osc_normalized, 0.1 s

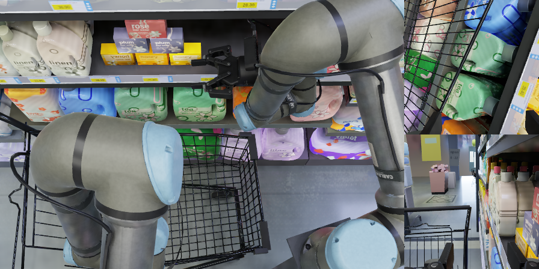R 529 -147 -80, 31 94 -13, 95 -31 0, 61. L 384 18 -200, 75 -13 -65, 67 15 73, 87. Camera 0 -11 920, 34 -10 -93, -31 -95 -2

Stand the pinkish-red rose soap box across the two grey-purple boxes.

done
